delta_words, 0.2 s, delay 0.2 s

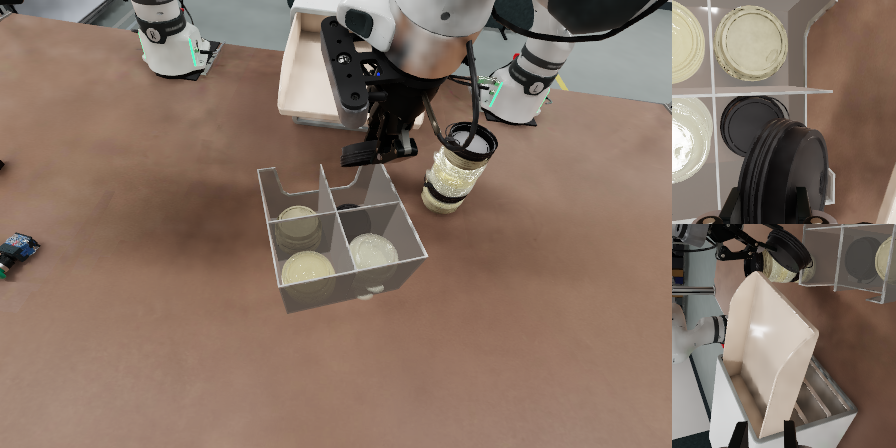R -277 147 417, 78 50 38, -45 87 -21, 24. L 89 323 380, -6 97 25, -24 -26 93, 35. Camera 567, 7 81 58, 100 -9 0

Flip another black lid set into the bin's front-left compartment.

R right 0 open 1 L left 2 down 38 away 6 tipaway 0 close 34
